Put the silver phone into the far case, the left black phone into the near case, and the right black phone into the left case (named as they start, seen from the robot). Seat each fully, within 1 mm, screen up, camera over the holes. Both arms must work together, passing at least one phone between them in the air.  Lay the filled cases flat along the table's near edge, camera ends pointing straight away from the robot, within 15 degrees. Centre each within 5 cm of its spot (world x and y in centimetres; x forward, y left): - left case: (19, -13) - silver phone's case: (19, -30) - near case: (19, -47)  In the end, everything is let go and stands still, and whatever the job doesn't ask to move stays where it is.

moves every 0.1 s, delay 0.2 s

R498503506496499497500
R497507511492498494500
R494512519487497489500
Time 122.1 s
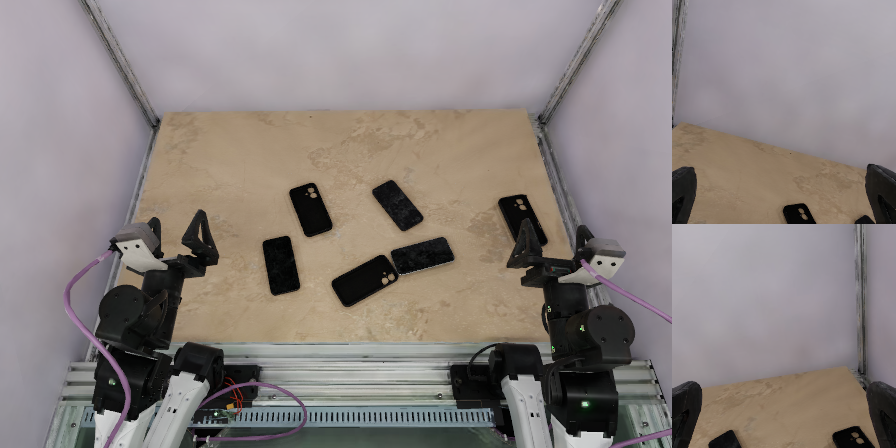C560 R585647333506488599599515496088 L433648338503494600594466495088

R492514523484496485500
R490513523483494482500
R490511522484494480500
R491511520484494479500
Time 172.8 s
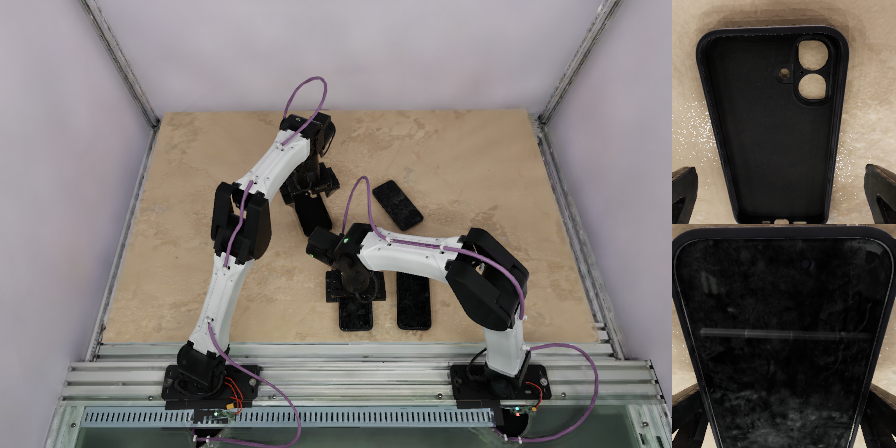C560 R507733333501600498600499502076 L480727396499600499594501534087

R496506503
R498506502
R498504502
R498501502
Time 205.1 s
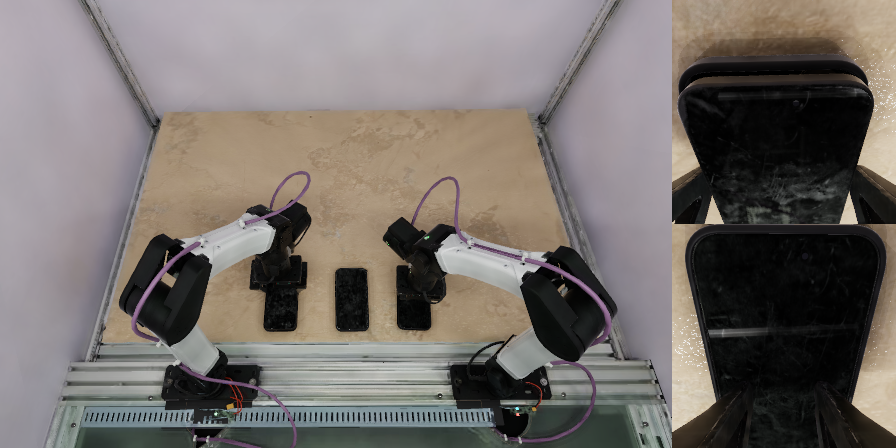C560 R542733334499600500600501496032 L465732337500599487600500500071

R503513496
R503513496
R503513496
R503513496
R503513496
R503513496
R503513496
R503501496 L499500501
R503489496
R501477496
R497467497
R494455497 L499500501500499500517
R494450495 L499500501500499500517
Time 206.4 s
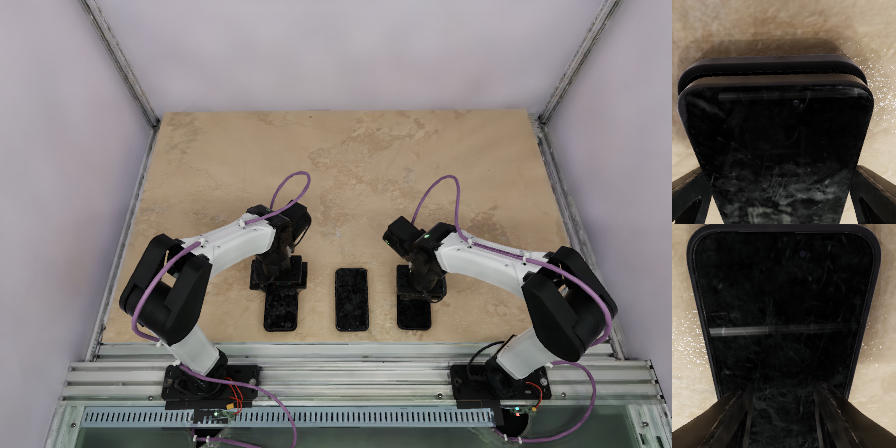C560 R541729334500600500600500495032 L465732337500599487600500500071

R498459491 L499500501500499500516
R500462489498501498540
R502464488497501497540
R502472490498501498540 L500495500
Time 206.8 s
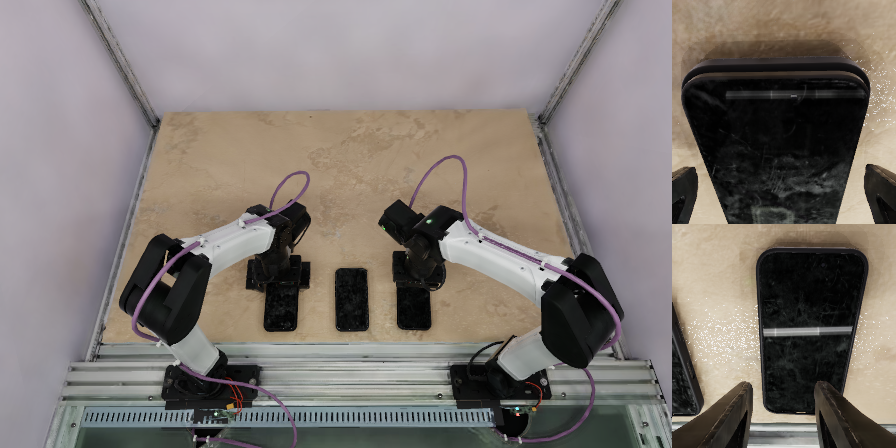C560 R538717336498600502600502496047 L465732337500599487600500500087

R502481492499501498517 L500490500
R505492490498501498511 L500486497502500500500
R504495491 L500483495504500500500
R502495494 L501484491507499500500
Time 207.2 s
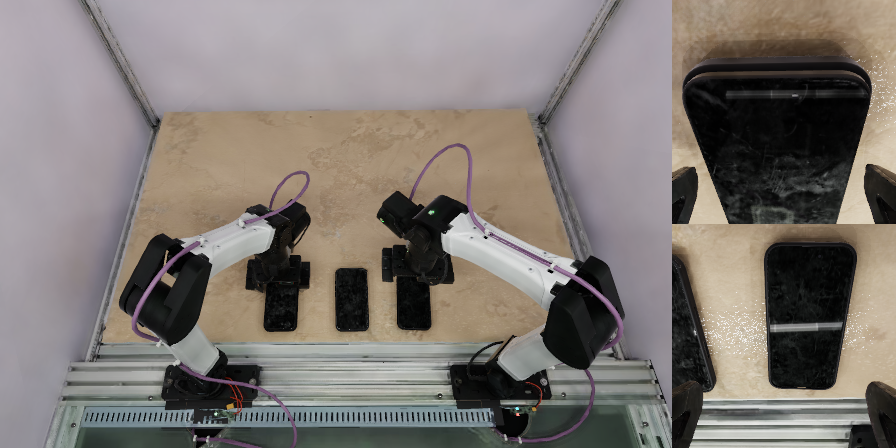C560 R538711335499600500600501495088 L465732337500599487600500500087

R501495495 L502486487509499500500
R500495497 L500492482509499501460
R500496498 L499497481508498502460
R500497500 L499501489507498502460
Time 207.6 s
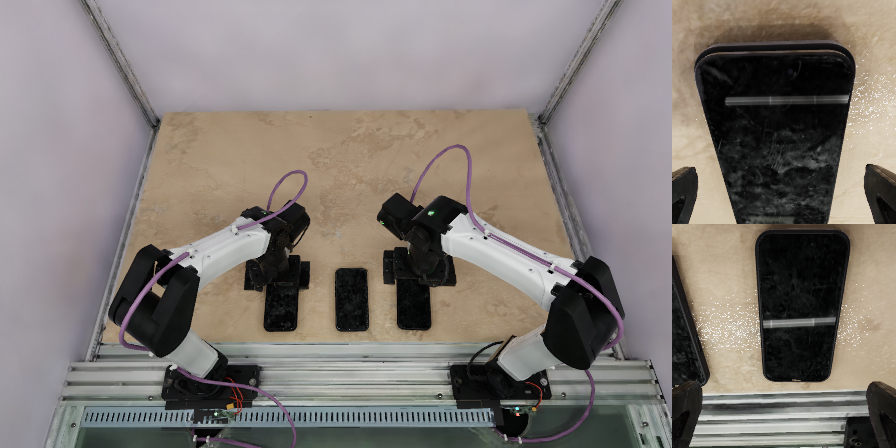C560 R538710333500600499600500495088 L465728334501600493600499499072

L500504496506497501483
L500506501504497500490
L500507501503498500500
L501507501503498500500
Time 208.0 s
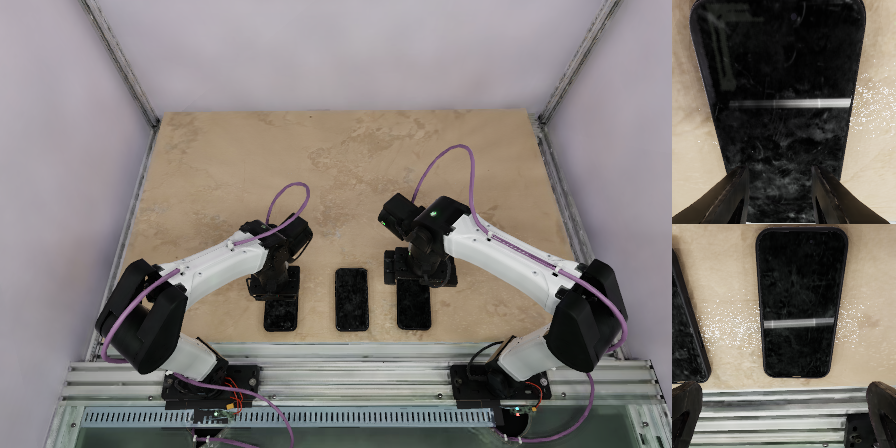C560 R538709333500600500600500495088 L465729331499600496600501500032

L501509500
L500512499
L500513500
L500514500
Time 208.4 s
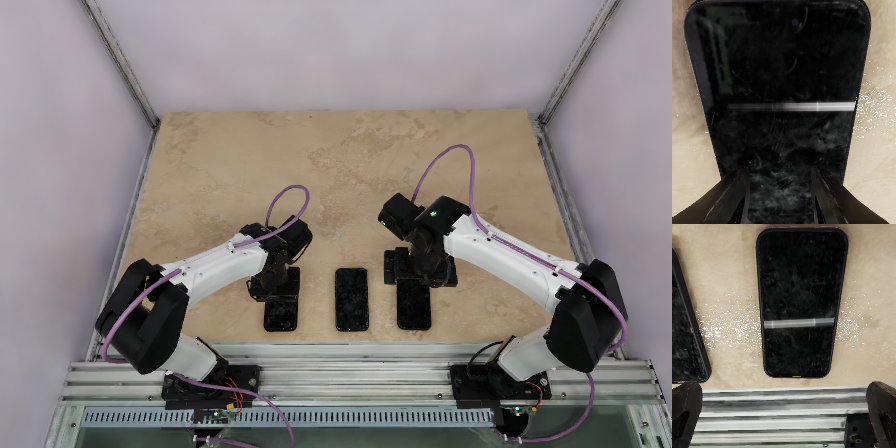C560 R538709333500600500600500495088 L465731331500600498600500500031

L500510500
L500513499
L501515499
L500518499
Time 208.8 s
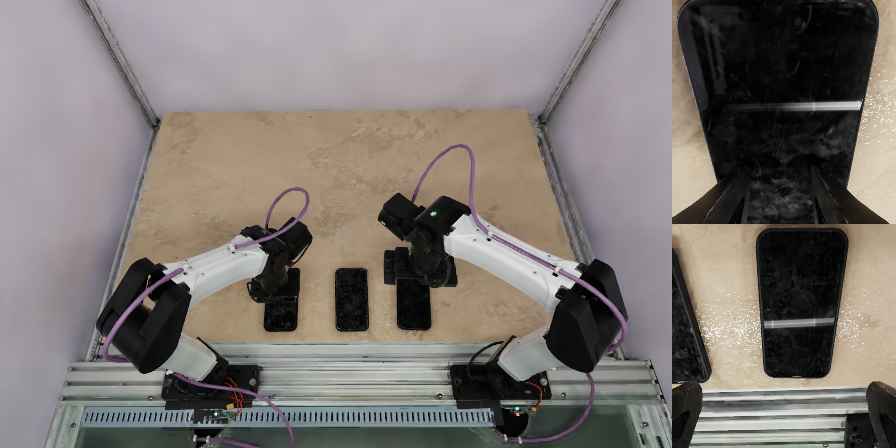C560 R538709333500600500600500495088 L465732331500600498600500500031

L500519499
L500517500
L500516499
L500514499
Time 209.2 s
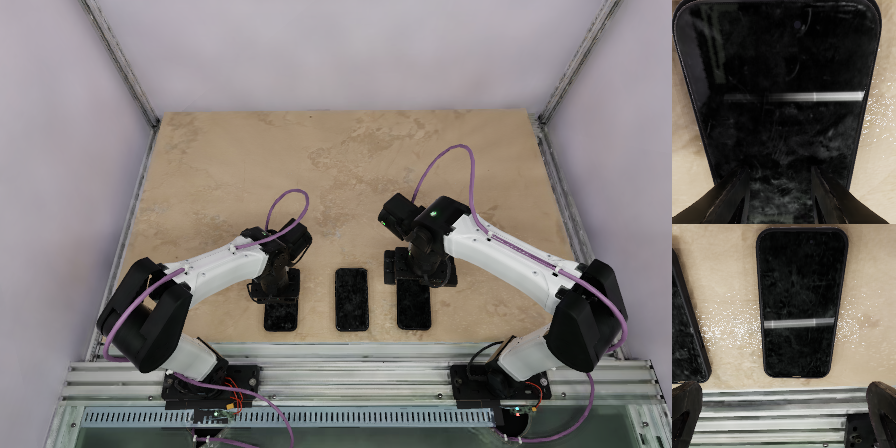C560 R538709333500600500600500495088 L465733332500600498600500500031

L500514499
L500514499
L500514499
L500514499
L500514499
L500514499
L500514499
L500514499
L500514499
L500514499
L500502499
L500489499
L499480499
L499472499
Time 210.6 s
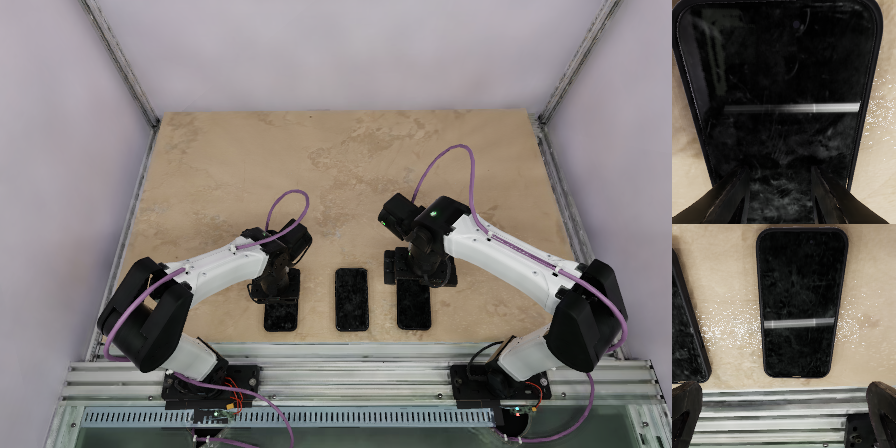C560 R538709333500600500600500495088 L465733332500600498600500500031

L496464502
L492461503
L484458504502500501540
L477457505501500501540
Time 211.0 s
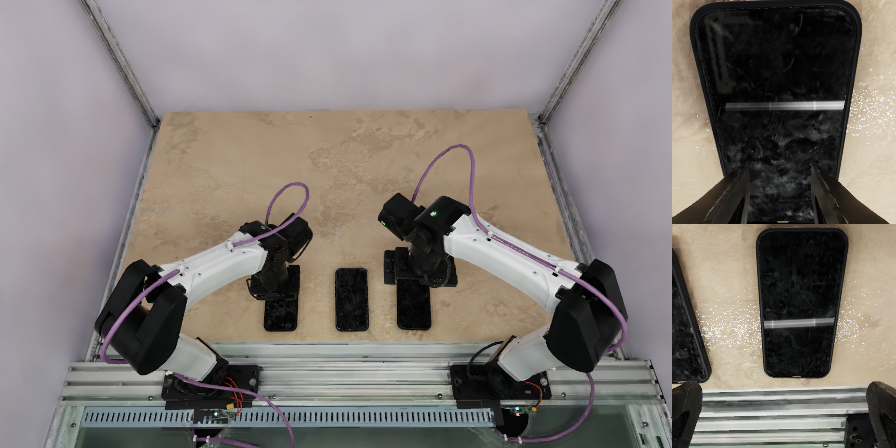C560 R538709333500600500600500495088 L465726332500600498600500501031

L471456505500501502540
L469455505500502502517
L477467500500503502510
L486479496500504502500
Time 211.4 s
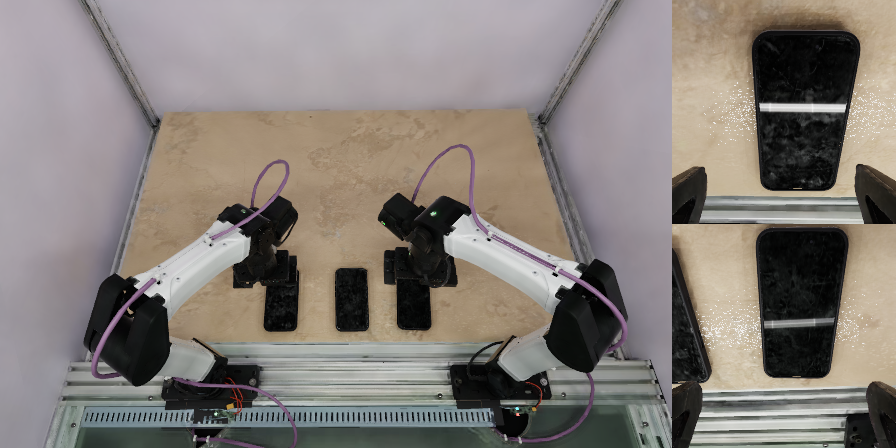C560 R538709333500600500600500495088 L460716336501600499600499504081

L494490493499504502500
L497492496500503501500
L498492499
L499493500
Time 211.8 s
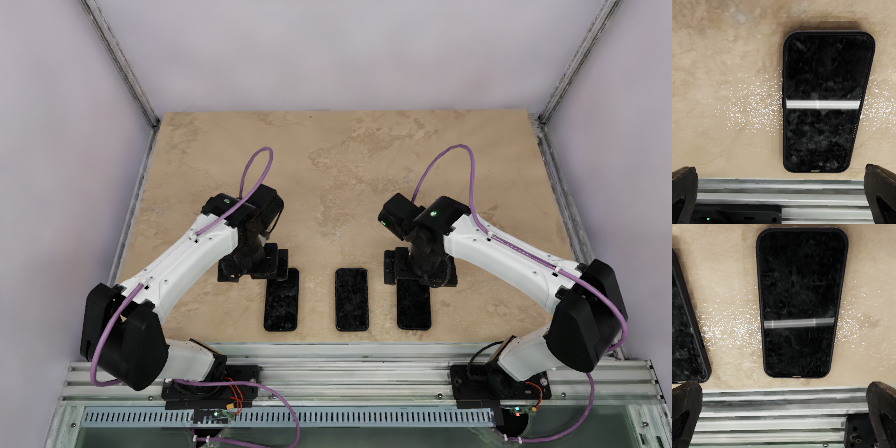C560 R538709333500600500600500495088 L455711335500600498600500502087

L499493501
L499494501
L500496501
hold
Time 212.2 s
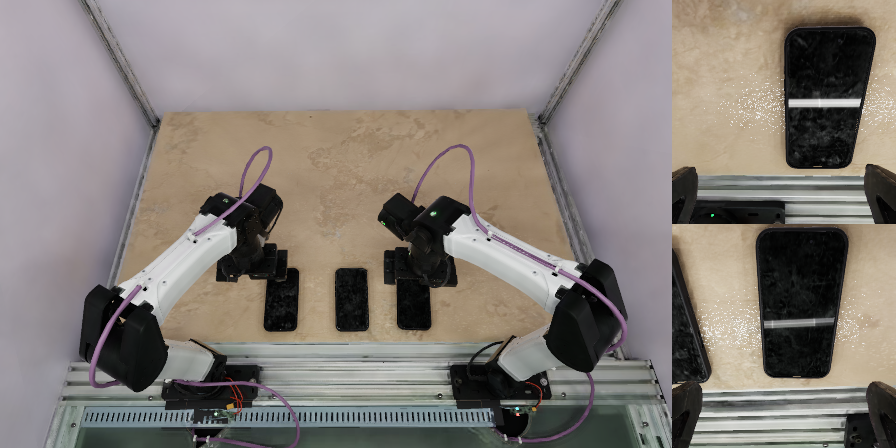C560 R538709333500600500600500495088 L455709335500600499600500501087

hold
hold
hold
hold
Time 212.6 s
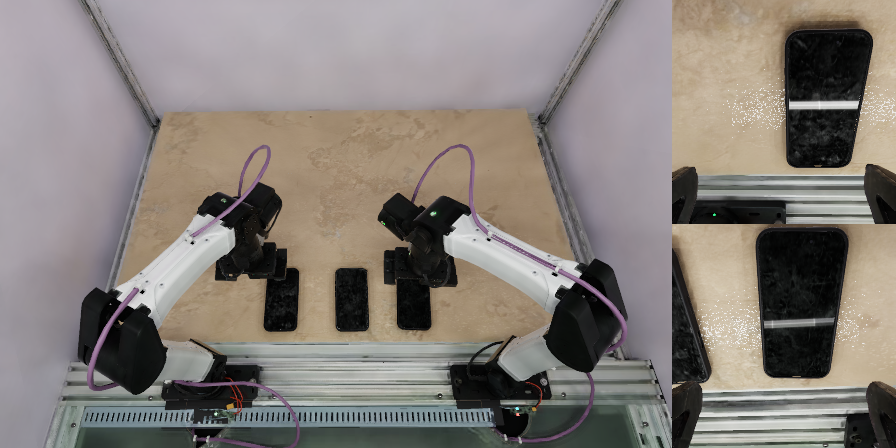C560 R538709333500600500600500495088 L455709335500600499600500501087

hold
hold
hold
hold
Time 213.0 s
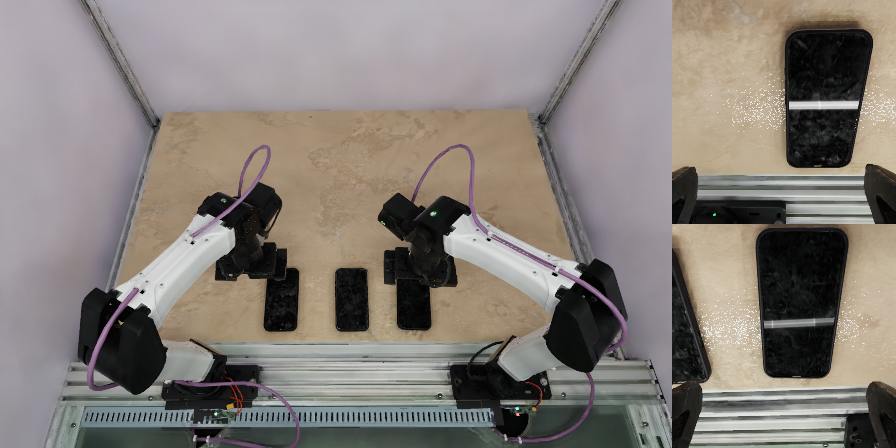C560 R538709333500600500600500495088 L455709335500600499600500501087

hold
hold
hold
hold
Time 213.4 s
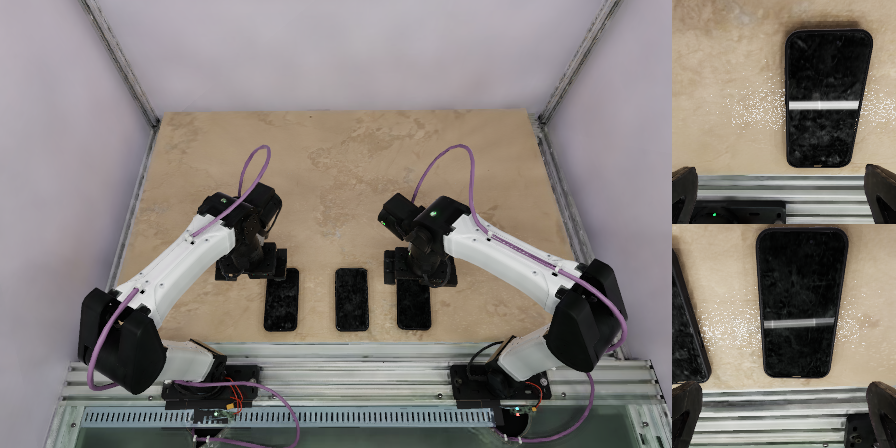C560 R538709333500600500600500495088 L455709335500600499600500501087

hold
hold
hold
hold
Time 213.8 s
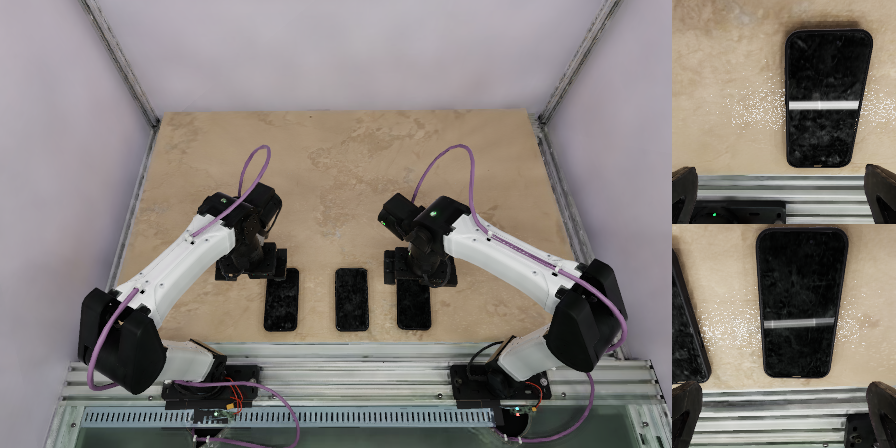C560 R538709333500600500600500495088 L455709335500600499600500501087

done
